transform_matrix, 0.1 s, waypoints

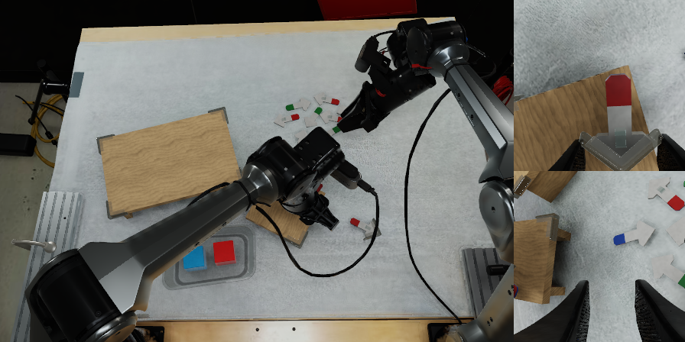R 391 -107 118, -15 65 -75, 82 -34 -45, 29. L 241 -20 87, 9 -21 -97, -68 -73 10, 44. Camera 18 48 837, 36 2 -93, -1 -100 -2
right matrix: 0.546 0.825 -0.145 0.391 0.684 -0.340 0.645 -0.107 0.483 -0.452 -0.750 0.118; gripper: 0.029
left matrix: 0.729 -0.678 0.092 0.241 -0.651 -0.728 -0.215 -0.020 0.213 0.097 -0.972 0.087; gripper: 0.044

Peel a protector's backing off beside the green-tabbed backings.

right matrix: 0.482 0.864 -0.148 0.396 0.689 -0.269 0.673 -0.093 0.542 -0.426 -0.724 0.118
left matrix: 0.660 -0.744 0.105 0.264 -0.703 -0.661 -0.264 -0.009 0.266 0.101 -0.959 0.092; gripper: 0.001
